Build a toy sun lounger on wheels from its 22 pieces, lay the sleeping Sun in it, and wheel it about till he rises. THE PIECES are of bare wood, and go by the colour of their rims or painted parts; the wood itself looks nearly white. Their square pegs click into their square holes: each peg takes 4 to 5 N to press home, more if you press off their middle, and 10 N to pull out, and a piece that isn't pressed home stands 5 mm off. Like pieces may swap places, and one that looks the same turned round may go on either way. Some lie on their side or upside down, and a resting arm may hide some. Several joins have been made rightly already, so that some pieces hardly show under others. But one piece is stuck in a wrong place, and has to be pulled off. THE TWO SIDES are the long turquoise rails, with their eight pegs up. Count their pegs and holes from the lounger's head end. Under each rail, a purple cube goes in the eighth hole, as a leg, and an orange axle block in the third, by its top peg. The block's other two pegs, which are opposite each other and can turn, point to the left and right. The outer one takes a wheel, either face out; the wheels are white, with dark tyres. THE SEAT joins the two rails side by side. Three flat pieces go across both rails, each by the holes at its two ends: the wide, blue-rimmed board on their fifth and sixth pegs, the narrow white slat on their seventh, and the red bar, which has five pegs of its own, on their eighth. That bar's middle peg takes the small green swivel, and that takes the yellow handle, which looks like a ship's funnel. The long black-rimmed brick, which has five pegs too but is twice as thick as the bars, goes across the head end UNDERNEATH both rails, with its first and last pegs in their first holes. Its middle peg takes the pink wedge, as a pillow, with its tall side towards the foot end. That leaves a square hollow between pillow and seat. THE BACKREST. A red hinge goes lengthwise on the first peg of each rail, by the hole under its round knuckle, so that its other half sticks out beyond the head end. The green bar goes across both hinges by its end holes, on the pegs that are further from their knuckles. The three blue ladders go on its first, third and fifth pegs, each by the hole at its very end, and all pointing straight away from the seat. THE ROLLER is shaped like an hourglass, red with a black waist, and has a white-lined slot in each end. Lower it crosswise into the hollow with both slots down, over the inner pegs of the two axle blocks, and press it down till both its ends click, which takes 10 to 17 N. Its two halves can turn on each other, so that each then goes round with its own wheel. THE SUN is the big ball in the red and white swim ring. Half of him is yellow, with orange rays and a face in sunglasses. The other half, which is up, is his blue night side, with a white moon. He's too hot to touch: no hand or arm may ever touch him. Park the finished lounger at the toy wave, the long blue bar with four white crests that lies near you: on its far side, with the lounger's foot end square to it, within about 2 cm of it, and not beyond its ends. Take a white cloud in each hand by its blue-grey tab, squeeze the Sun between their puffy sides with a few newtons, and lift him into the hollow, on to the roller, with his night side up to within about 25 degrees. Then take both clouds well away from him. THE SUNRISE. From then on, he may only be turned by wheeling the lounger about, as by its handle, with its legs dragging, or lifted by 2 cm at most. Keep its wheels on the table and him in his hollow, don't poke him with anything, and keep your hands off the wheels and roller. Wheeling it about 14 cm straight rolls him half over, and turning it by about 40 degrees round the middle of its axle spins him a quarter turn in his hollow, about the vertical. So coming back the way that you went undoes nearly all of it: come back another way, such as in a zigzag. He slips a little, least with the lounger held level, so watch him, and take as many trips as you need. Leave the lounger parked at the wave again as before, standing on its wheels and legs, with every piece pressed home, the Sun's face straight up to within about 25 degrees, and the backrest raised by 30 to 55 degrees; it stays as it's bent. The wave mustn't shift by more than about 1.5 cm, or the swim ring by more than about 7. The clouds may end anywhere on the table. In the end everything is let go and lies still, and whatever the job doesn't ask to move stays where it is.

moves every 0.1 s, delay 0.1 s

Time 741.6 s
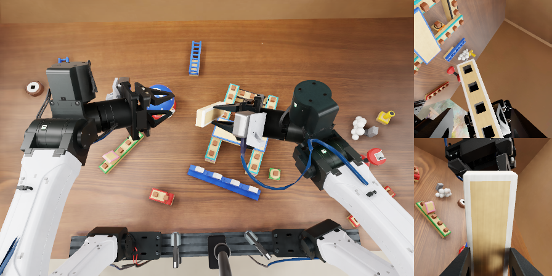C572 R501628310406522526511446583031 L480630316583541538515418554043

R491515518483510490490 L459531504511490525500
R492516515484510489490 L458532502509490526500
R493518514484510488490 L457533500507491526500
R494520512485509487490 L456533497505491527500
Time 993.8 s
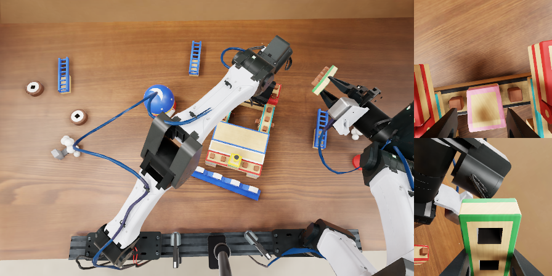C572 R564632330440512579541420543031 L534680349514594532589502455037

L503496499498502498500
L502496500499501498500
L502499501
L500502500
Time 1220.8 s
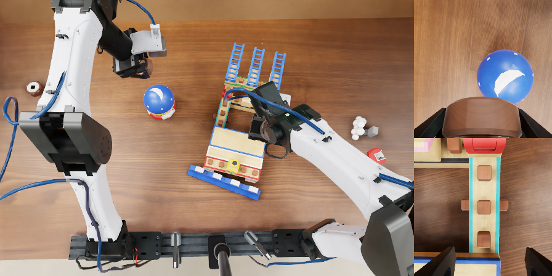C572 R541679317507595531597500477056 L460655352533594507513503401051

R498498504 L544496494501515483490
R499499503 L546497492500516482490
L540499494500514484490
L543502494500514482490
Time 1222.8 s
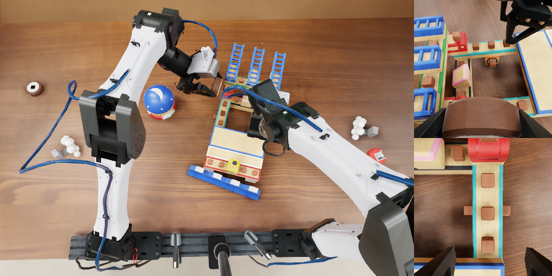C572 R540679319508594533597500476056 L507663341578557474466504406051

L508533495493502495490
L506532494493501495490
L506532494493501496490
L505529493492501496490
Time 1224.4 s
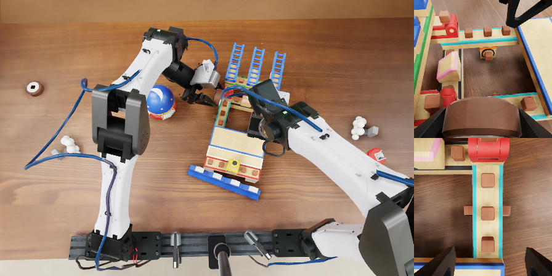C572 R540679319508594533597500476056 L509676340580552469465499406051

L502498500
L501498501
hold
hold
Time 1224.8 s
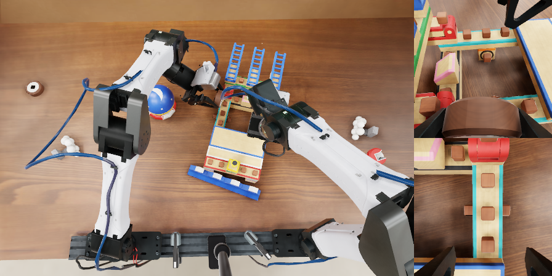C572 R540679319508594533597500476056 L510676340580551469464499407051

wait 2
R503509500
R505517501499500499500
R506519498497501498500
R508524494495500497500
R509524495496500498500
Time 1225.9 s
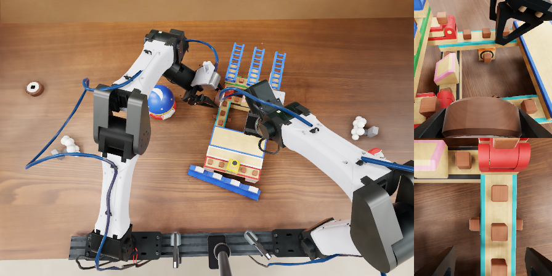C572 R539684323507594535597501476056 L510676340580551469464499407051

R510519492496500498500
R509515494497500499500
R507511496498501500500
R507510494
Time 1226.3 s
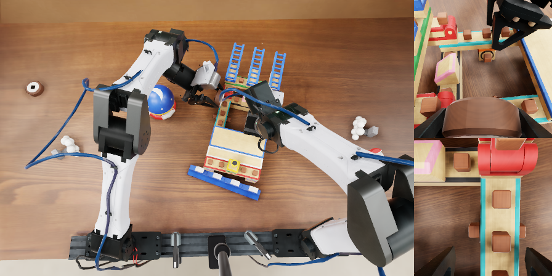C572 R539687324507593535597501476056 L510676340580551469464500407051

R507511493497501499500
R508510492497501499500
R508510492497501499500
R508510492497501499500
R508510492497501499500
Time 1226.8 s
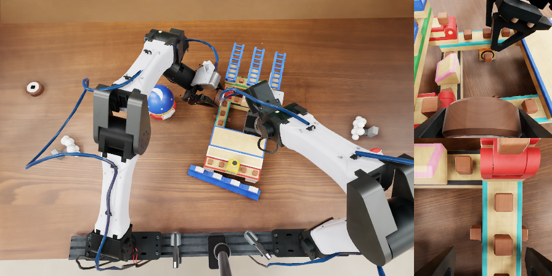C572 R539687324507593536597502476056 L510676340580551469464500407051

R507508493497500499500
R504505495
R502503497
R501502498
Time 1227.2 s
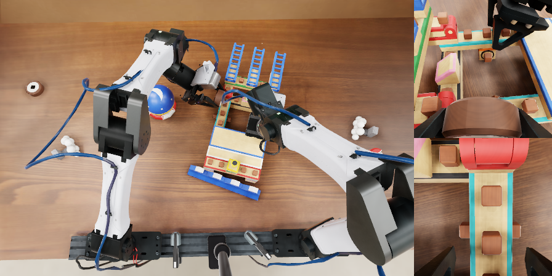C572 R541689323508594533597501475056 L510676340580551469464500407051

R500500500
hold
hold
R500499501500500500460
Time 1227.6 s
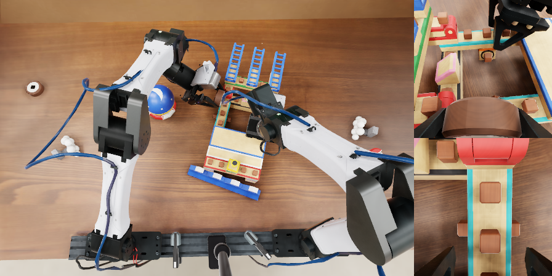C572 R541689322508594533597500476056 L510676340580551469464500407051

R500499501500500500460
R500499501500500500466
R499499501500500500470
R499499501500500500470
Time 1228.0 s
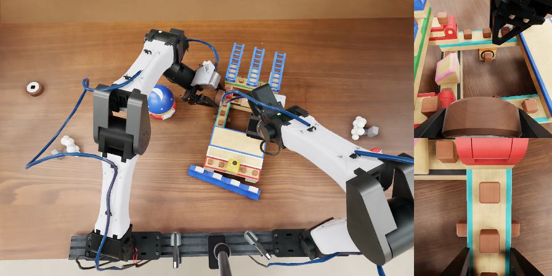C572 R541689322508594533597500476031 L510676340580551469464500407051

R499499501501500500470
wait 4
R499496500500502501490
R498493500501504501490
R498490500501506502490
R498487501501508502490
R498484502502510503490
R498481504503510503490
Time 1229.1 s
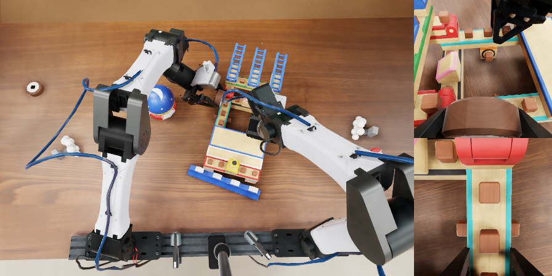C572 R542689321509595531596500473031 L510676340580551469464500407051

R504482506504509503490
R509483507505508502490
R516483506506506502490
R525484503505506502490
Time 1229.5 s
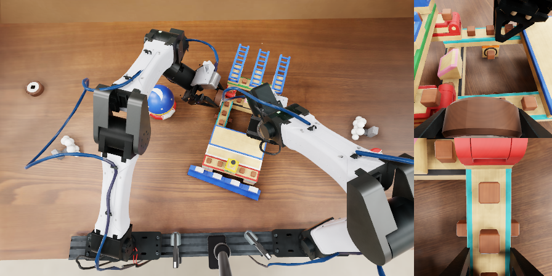C572 R542689320509595529595500470031 L510676340580551469464500407051

R530484501505504501490
R526484500505502501490
R518484501506500501490
R514485502506500502490
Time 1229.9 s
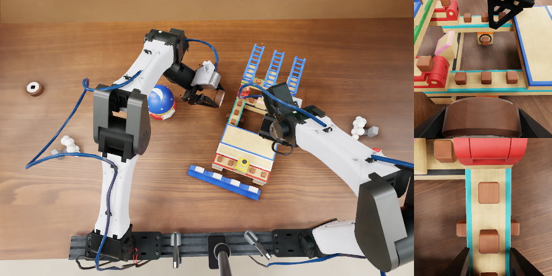C572 R551688319511595528594499465031 L510676340580551469464500407051

R512485503506500502490
R510485504506500502490
R509485504506500502490
R506485505506500502490
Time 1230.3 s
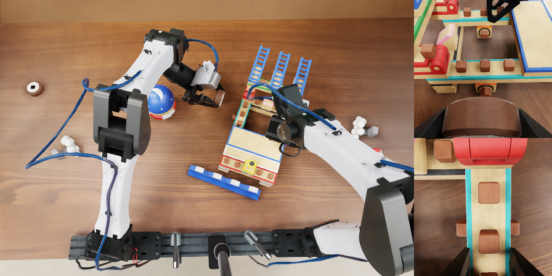C572 R555688318511595528594499466031 L510676340580551469464500407051

R507485505506500502490
R507485505506501502490
R507485504506501502490
R504485505506501502490
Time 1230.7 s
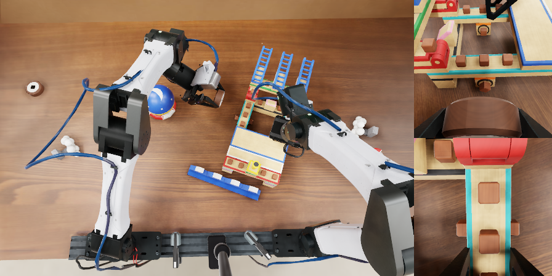C572 R558688318511596527594499466031 L510676340580551469464500407051

R502485505506501502490
R501485506506501502490
R500485506506501502490
R500485506507501502490
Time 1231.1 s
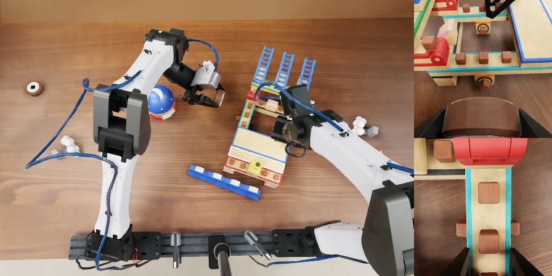C572 R558688318511596527594499466031 L510676340580551469464500407051

R500485506507501502490
R499486506506501502490
R499489507505501502490
R498494505503501501490
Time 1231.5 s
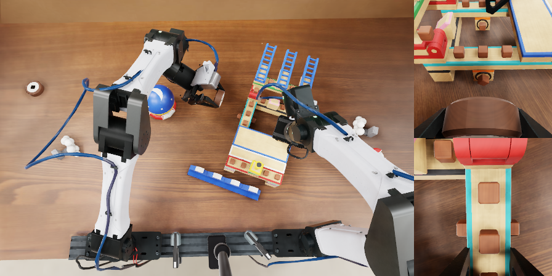C572 R559686318510595530594501466031 L510676340580551469464500407051

R498496504
R498497503
R498497503
R498497503
R499497503
R499497503
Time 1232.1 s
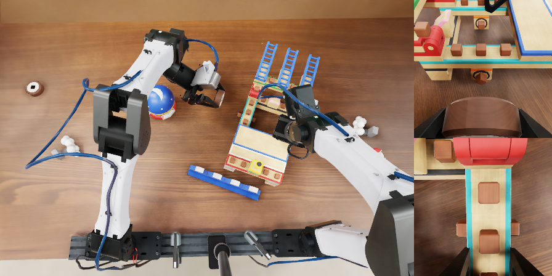C572 R559686318510594531594501465031 L510676340580551469464500407051

R499497503
R499497503
R499498503
R499498503
R499498503
R499498502
R500498502
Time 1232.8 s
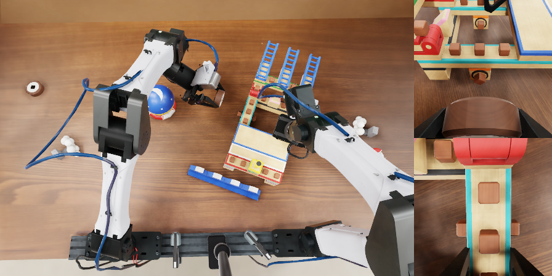C572 R559685319510594532593502465031 L510676340580551469464500407051

hold
hold
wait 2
L502503499
L505505498
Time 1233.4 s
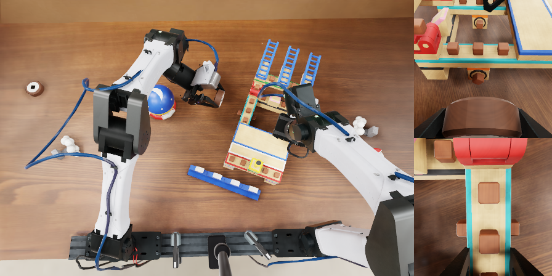C572 R559685319510594532593502465031 L510676340580551469464500407051

L508509497
L509513493
L509516491496499501490
L509517491495499501490
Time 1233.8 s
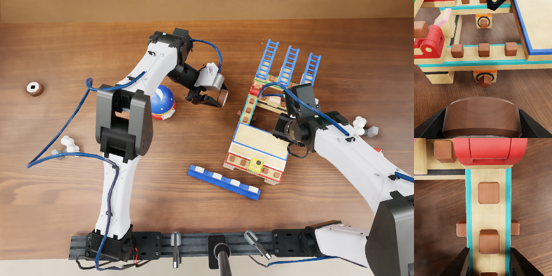C572 R559685319510594532593502465031 L513678341580552471463505407051

L508514491495498501490
L508514491495498501490
L508514490494498502490
L509512491495499502490
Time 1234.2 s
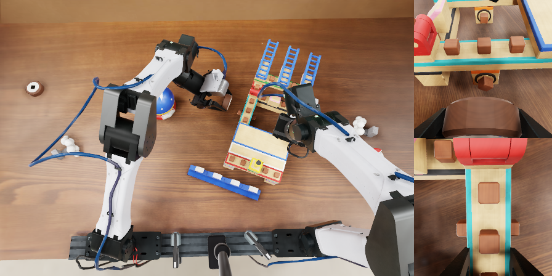C572 R559685319510594532593502465031 L516683340580552471463505407051

L509512492495499501490
L507514492495499501490
L504515491495498502490
L503515491494498502490
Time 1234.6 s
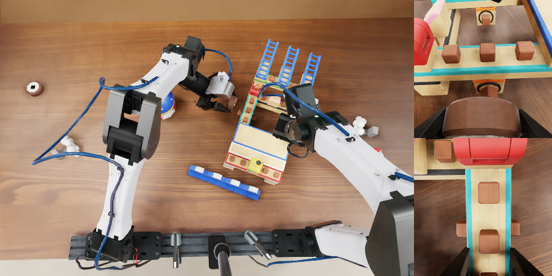C572 R559685319510594532593502465031 L520685339581552472463507407051

L503514491494498502490
L503512492495499502490
L501512492494499502490
L501512492495499502490
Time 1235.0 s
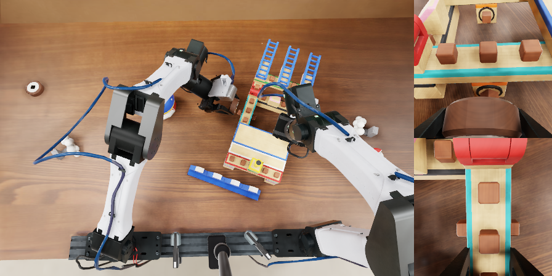C572 R559685319510594532593502465031 L522687339581552472463506407051

L501514493495499502490
L500514492495499502490
L499513492494499502490
L497513492494499502490
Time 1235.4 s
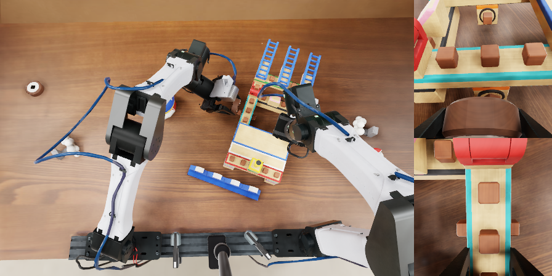C572 R559685319510594532593502465031 L523687339581552472463507407051

L497512493494499502490
L497512493495499502490
L497512493495499502490
L497511494495499502490
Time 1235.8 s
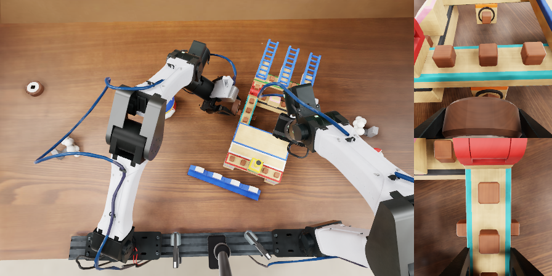C572 R559685319510594532593502465031 L523688338581552471464505407051

L498507497497499501490
L499506498
L499505499
L499503500
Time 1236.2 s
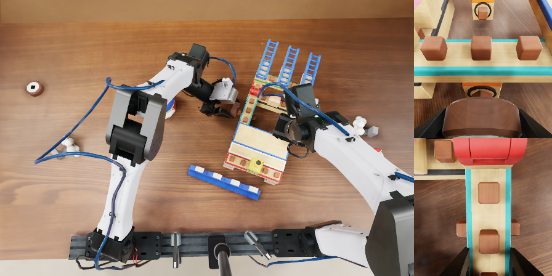C572 R559685319510594532593502465031 L522689337580552471464502407051

L499502500
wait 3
L499501501
L497502503
L498501503
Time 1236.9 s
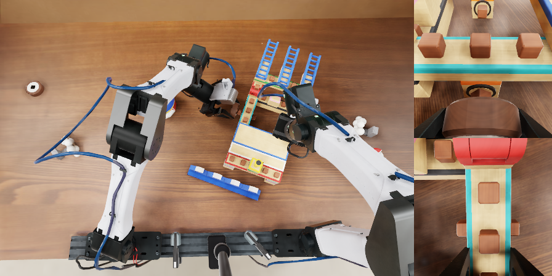C572 R559685319510594532593502465031 L522690337580552470464501407051

L499499502
L500496504
L500495504
L500495504
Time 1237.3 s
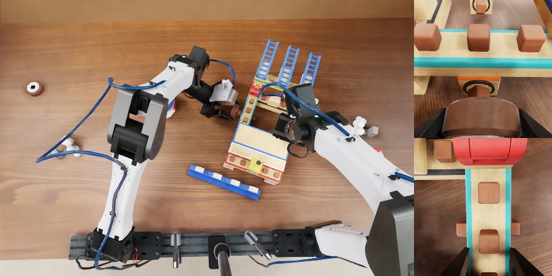C572 R559685319510594532594502465031 L522692336580552470464500407051

L500495504
L500495504
L500495504
L500495504
L500496503
L500498502
hold
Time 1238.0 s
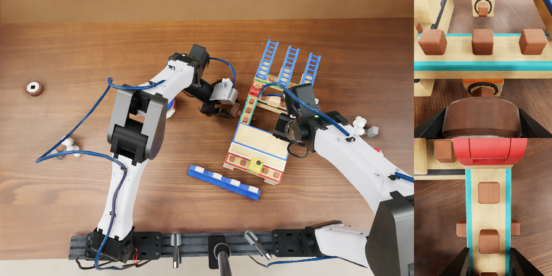C572 R559685319510594532594502465031 L522691337580552470464502407051

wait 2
L502499499
L504498497
L505498496
L505498495
L504498494499501501490
L504499494
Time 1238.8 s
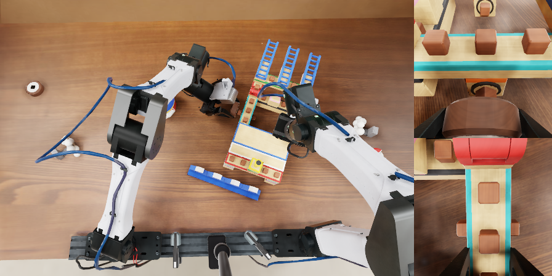C572 R559685319510594532594502465031 L522691338580552471464503407051

L504498494
L505498495
L505498495
L505499495
L505498495
L504498495
L504499496
L502498497
L502498498
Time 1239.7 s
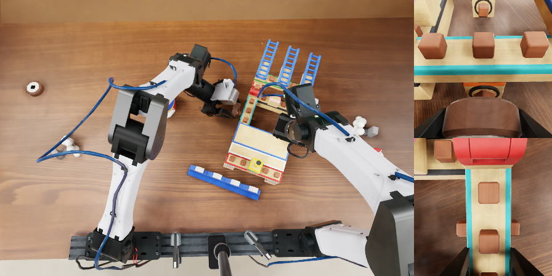C572 R559685319510594532593502465031 L523691337580552470464503407051

L501498497
L501498498
L501498498
L500498498
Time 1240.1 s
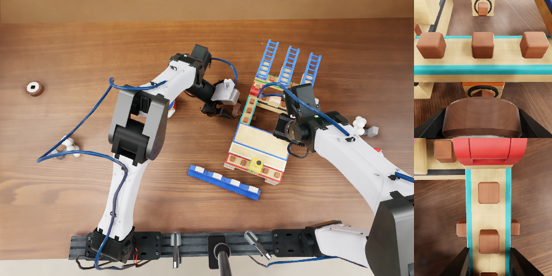C572 R559685319511594532593501465031 L523691337580553470464502407051

L500498498
L500497499
L501496500
L501496500
L501496500
L498497501500499499490
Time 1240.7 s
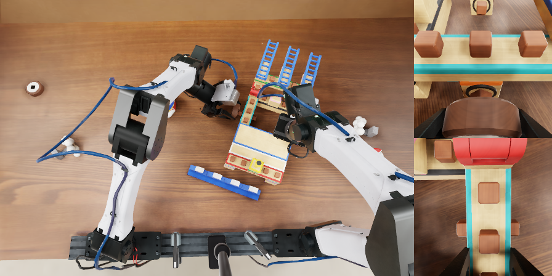C572 R559685319511594532594501465031 L523691336579553470464501407051

L495497503
L493498504499499498490
L494498505500499497490
L495498506501499497490
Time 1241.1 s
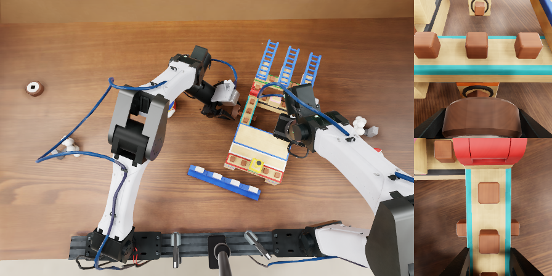C572 R559685319511594532594501465031 L523691336579553469464500407051

L496498506501499497490
L496498505
L496498505
L496498504
L496499504
L496500503
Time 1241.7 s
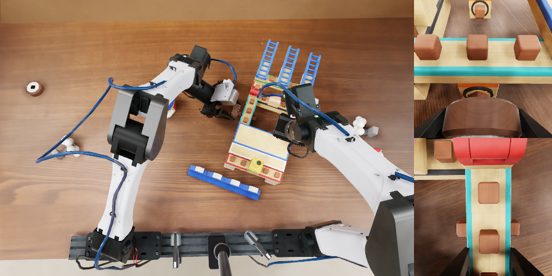C572 R559685319510594532594502465031 L523690336580551469464501407051

L497501503
L498502502
L499503501
L499502501
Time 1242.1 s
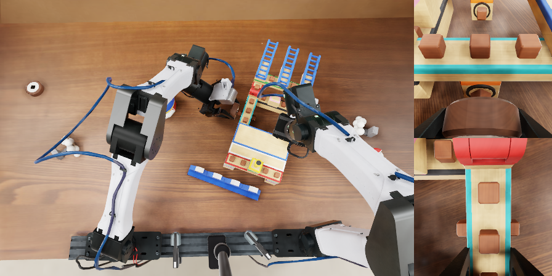C572 R559685319510594532594502465031 L522690336581550470464502407051

L499502501
L499502501
L500502500
L500502500
L500502500
L500502500
L500502500
L500502500
R501499499 L503501499501500500490
R503498498 L505500498503500500490
R507495497 L508497495508500498490
R511493495 L510492493512500496490
R514491494 L514483491516500495490
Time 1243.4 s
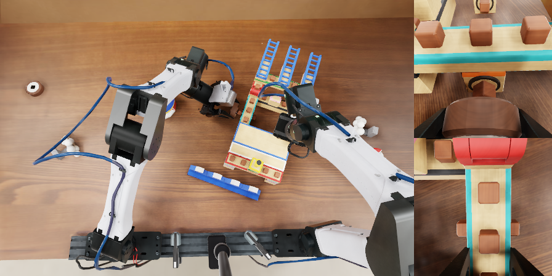C572 R560684319510594533593503464031 L523692338582550475465510407051

R515491493 L516480489518501494490
R513493492499497499490 L515483488518500494490
R512494493499497500490 L512488489517500494490
R508496493498496500490 L509493490516499495490
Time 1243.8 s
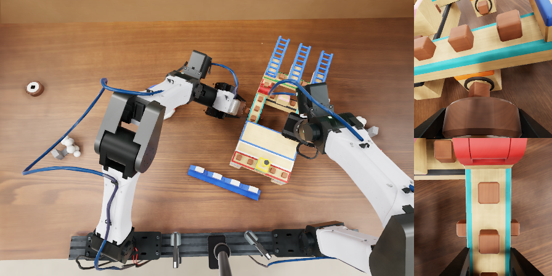C572 R564681318511593534593503462031 L527687337587547487467538414051

R506499493498497500490 L507494491517499495490
R503501494498497500490 L504495492517499495490
R501501496498497500490 L502496493517500495490
R501502496498497500490 L501498495514500496490
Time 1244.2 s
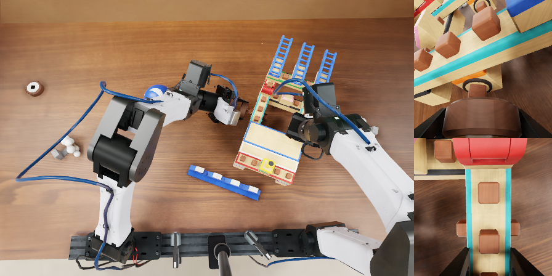C572 R566679317511593534593502463031 L529686336591541498471561426051

R501502496498497500490 L502498495513500496490
R501502496 L502498496509500498490
R501502496 L502498495504500500490
R500502496 L503497496
